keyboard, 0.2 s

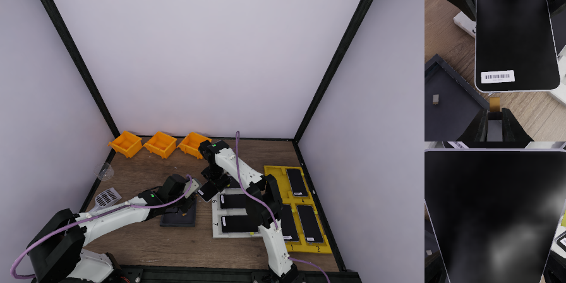R 24 755 436, 0 100 -1, 68 -1 -73, 76. L -72 751 374, 51 73 45, 67 0 -74, 11. Camera 859, 1 73 69, 100 -1 0

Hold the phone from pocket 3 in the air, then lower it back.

R> x41 L> r1 x11
